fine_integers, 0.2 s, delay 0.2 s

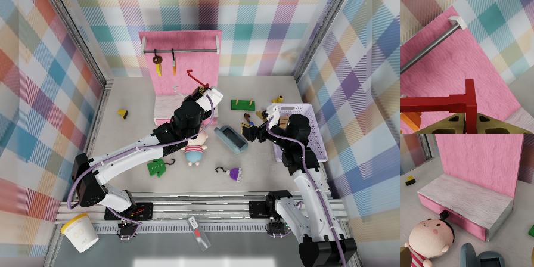R 268 -189 299, 74 62 -27, 62 -78 -9, 79. L 335 -12 388, 96 -26 -6, -25 -79 -56, 4. Camera -161 1 954, 50 0 -87, -1 -100 -1
26824,-18905,29937,-20887,-6562,-15282,7908,33492,-1201,38823,-19467,8838,-19834,393

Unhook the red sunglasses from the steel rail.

25277,-13172,29984,-17737,-6725,-16026,7992,30053,-1067,38255,-22019,7380,-21412,0
